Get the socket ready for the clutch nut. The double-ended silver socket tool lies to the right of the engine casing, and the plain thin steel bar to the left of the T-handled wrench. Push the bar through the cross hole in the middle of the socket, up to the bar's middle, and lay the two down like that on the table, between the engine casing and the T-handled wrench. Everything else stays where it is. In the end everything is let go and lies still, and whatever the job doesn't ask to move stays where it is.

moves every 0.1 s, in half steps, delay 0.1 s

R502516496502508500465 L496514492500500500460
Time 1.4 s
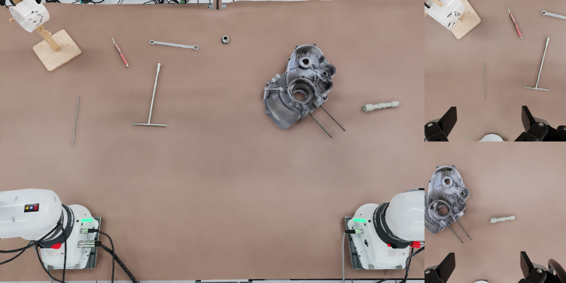C570 R644645397505600494600495504089e633593283 L372644398497600493600503506089e372594287

R506530494502514498465 L492528484502500500460
R512570484506532496467 L482564462504500500460
R518604474510548494484 L474594440508502500474
R526638460514564492500 L462622414512502500490
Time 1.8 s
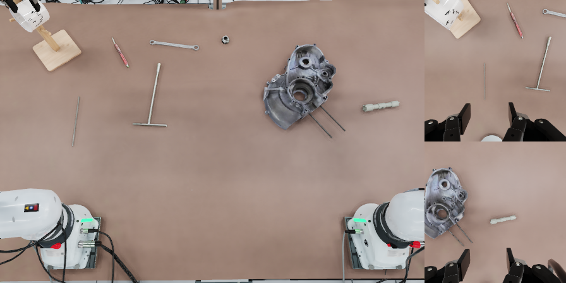C570 R645651398505600494600494496054e633593282 L372650398497600493600504506052e372593285

R530656446516574492500 L458640392514504500500
R534664436516578490500 L456650380514504498500
R534666434516580488500 L460654378516504498500
R532664436516580488500 L464658384516504498500
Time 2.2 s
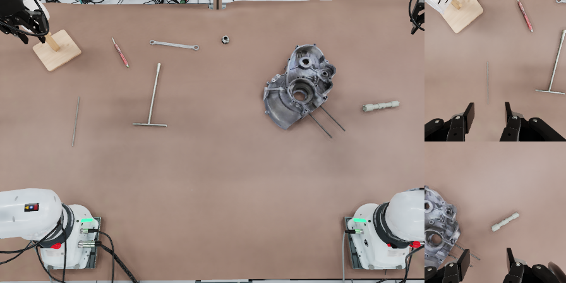C570 R648675394506600498592493460054e633592277 L366671388496600496600505505046e372592272

R530664442518580486500 L468658392516504496500
R528662448518580486500 L470660400516504496500
R526662454518580486500 L470660408516502496500
R524662460516580488500 L474660418516502496500
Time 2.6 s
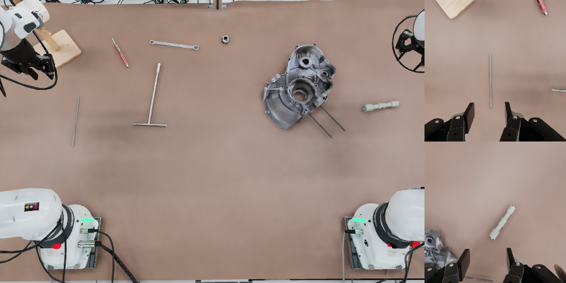C570 R652701388511599501567494426054e633592276 L361697374496600502600504504046e373592261

R524666468516580488500 L476660426516504498500
R522660480514576490500 L480652440516504498500
R518656488514570490500 L482646454514504498500
R512632494510548494500 L486626472510502498500
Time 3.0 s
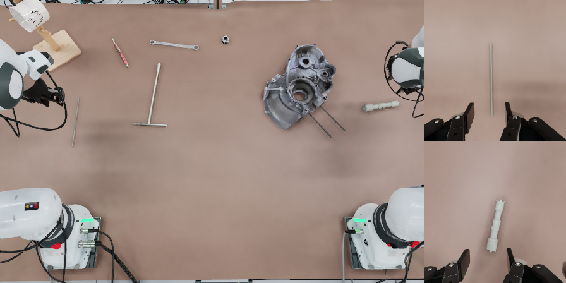C570 R655726382518598503532497405054e634593283 L358722364497600509600503503046e373592261

R508610500506528496500 L488612486
R506574502504514498500 L488582496
R508546504504508498500 L490558504
R510520508 L488532506
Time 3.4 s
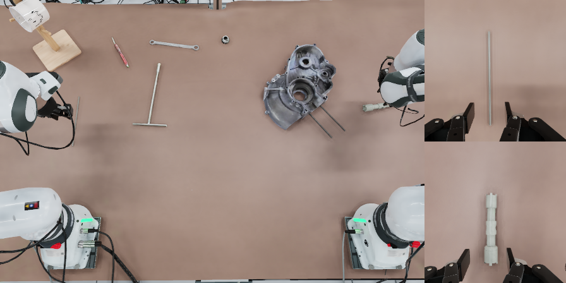C570 R655743381519598502517499402054e636596295 L357738360497599512600502504046e371591271

R510504508 L488512508
R510496510 L488500508
R510494510 L488494510
R510494508 L488494510
